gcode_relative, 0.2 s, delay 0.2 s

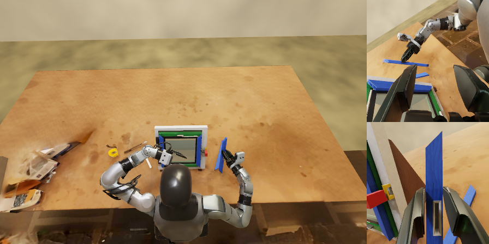R 292 -253 154, 90 41 -14, 32 -85 -42, 22. L 177 -11 282, -24 -92 -31, -86 36 -38, 50. Camera -81 -14 1034, 55 0 -84, 0 -100 0

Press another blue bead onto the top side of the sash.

T1 G91 G1 X-22.6 Y28.3 Z25.6 A4.1 B-10.9 C6.5 S0.0
T2 G91 G1 X-3.8 Y-7.9 Z4.8 A-2.9 B4.0 C1.9 S50.2
